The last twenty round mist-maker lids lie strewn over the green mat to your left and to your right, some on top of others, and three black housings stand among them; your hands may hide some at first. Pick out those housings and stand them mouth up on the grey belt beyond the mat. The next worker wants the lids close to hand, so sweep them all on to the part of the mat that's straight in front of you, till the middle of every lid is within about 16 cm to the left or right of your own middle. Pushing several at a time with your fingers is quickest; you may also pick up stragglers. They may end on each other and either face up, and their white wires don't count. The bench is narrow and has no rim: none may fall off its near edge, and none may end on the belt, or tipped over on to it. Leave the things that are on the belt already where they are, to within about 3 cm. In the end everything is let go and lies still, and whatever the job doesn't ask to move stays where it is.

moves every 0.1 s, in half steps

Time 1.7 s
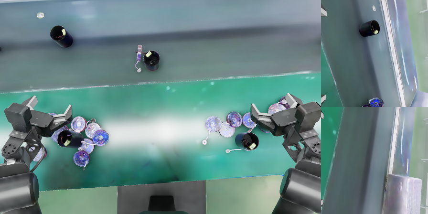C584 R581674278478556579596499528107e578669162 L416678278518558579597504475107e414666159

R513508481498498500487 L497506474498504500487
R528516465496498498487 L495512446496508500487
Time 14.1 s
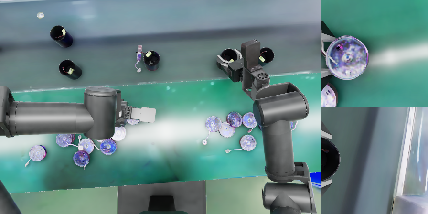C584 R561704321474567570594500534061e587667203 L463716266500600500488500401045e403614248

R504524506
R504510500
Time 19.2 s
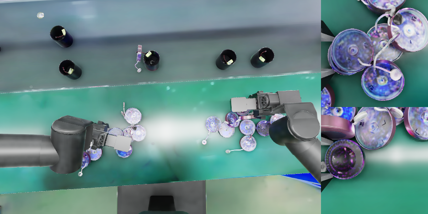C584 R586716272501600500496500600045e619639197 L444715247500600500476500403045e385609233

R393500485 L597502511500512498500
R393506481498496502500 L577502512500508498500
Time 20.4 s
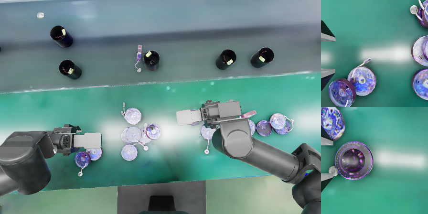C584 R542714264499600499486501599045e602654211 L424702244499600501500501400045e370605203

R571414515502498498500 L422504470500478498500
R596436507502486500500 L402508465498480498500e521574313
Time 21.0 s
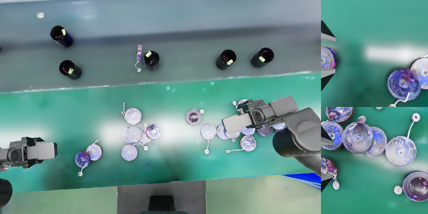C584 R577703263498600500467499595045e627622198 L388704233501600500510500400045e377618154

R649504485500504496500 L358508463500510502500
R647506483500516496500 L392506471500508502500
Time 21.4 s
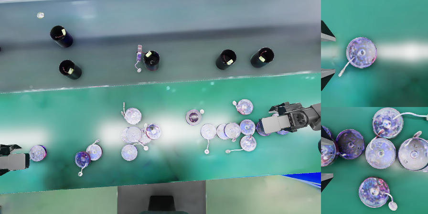C584 R602703261498600500477499597045e631603193 L370705228500600500504500400045e378616150

R631510484498534496500 L488500497
R597508485498526498500
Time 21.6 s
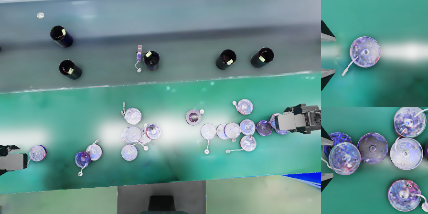C584 R618705260499600500491500600045e631597192 L368705227500600500505500400045e378615150

R568506491500520498500
R532504494500510500500
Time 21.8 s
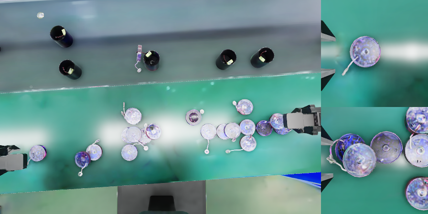C584 R622705259499600500496500600045e631596191 L368705227500600500505500400045e378615150

R512500497
hold
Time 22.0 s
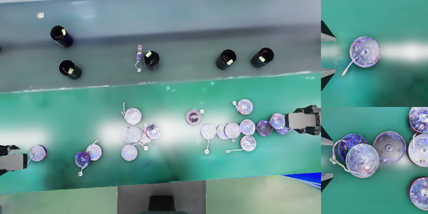C584 R624705259499600500497500600045e631596191 L368705227500600500505500400045e378615150

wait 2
R516506493500494498500 L496524498
R529512489500490498500 L492546496
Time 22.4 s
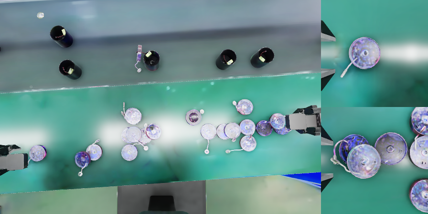C584 R624706259499600501495499600045e631596191 L368706228500600501505501400045e378616150

R525532487 L492554492496498500500
R514546493 L492552494
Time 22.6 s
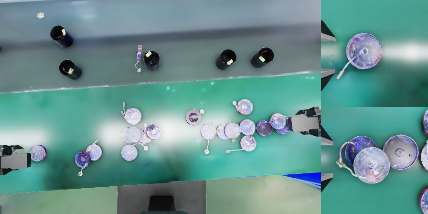C584 R628709258501600500493500600045e631598191 L367713227500600501506500400045e377616153

R500548494 L518530501498490500500
R500540498 L546510504498482500500
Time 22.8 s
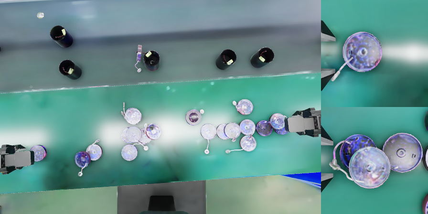C584 R628713257501600500493500600045e631601192 L367715227500600500510500400045e377617154

R476524491 L579502510500478500500
R453510482 L593502510500474498500
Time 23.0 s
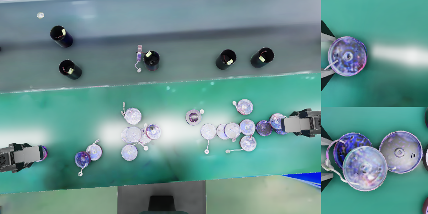C584 R625716256501600500494500600045e631603192 L376715228499600500521500402045e377619153

R425502476 L601500509500474498500
R411500474 L601500511500476498500
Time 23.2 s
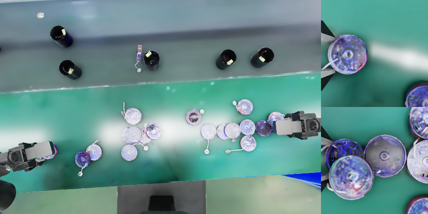C584 R618716254501600500494500600045e631602192 L386716229499600499532500405045e377622155

R397500479 L605500513502482498500
R395502483 L605500513502484498500
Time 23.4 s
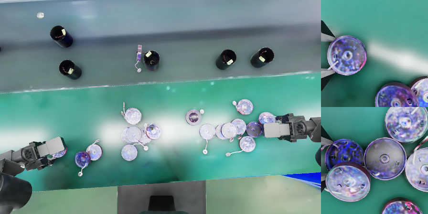C584 R609716252502600500494500600045e631604192 L395716230499600500539500408045e377625159

R391502491 L605500509500492498500
R390500497500496504500 L605500511
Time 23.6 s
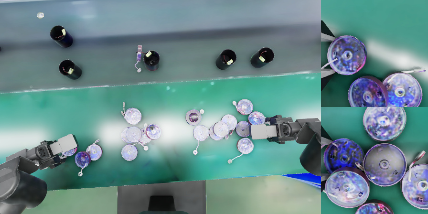C584 R599716251502600499494501600045e630609192 L405716231499600500542500409045e376628165

R390498505500494504500 L593500510500512498500
R394496509500492504500 L584498508500520498500
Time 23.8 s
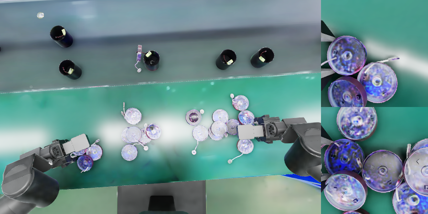C584 R589716252502600499491501600045e629616194 L415716232500600500537500407045e375631172

R393498513502492504500 L570498507500522500500
R393500513500492504500e465602514 L565498509500524500500
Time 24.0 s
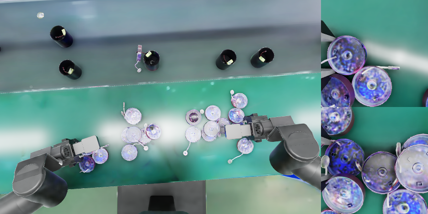C584 R579716253502600500488500599045e626625195 L422716232500600500530500405045e375633179

R393500515500492504500e455602520 L560500507500524500500
R397502517500494504500 L560500507500526500500
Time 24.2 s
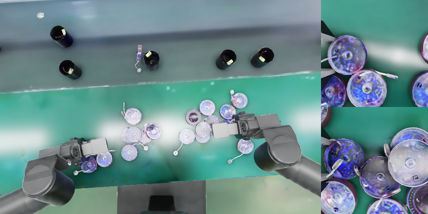C584 R568716255501600500486501599045e621635197 L428716233500600500521500402045e376635184

R397500519 L566500507500532500500
R399500525500496502500 L572500507500536500500
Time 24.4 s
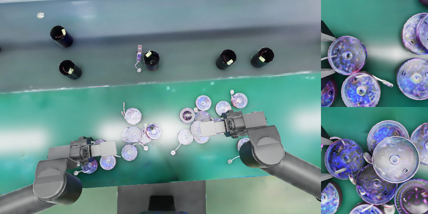C584 R558716256501600499484501599045e616643202 L435715234500600500510500400045e378639189

R399500525 L586502506500544500500e534552540
R399500527 L594502507500552500500e542556542
